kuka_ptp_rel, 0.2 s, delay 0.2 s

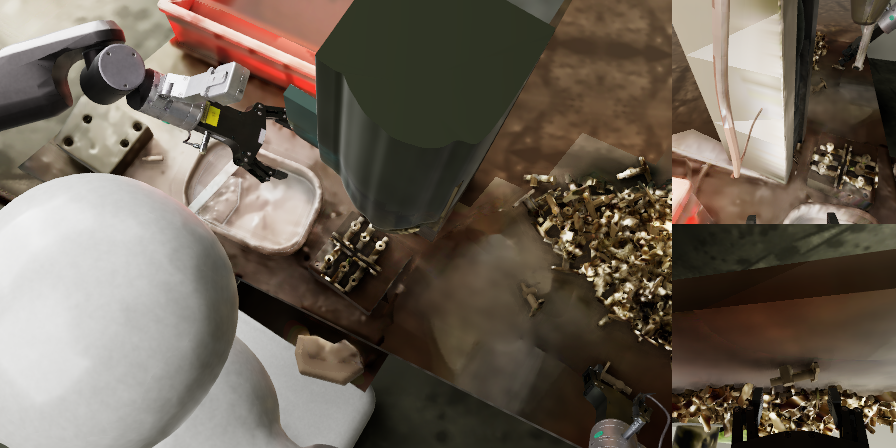R joints 17 111 -64 -112 -78 -2 5, 345 -498 42, 62 -4 -79, 6 100 0, 62. L joints -24 66 35 -122 -47 34 -33, 362 83 150, 29 -77 -57, -94 -35 -1, 68. Camera 84 -183 1167, 21 14 -97, 54 -84 0

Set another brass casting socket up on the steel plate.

R: PTP_REL {A1 -0.28, A2 -1.44, A3 0.46, A4 1.03, A5 -0.48, A6 -0.31, A7 0.36}
R: GRIP(63.2)
L: GRIP(68.6)
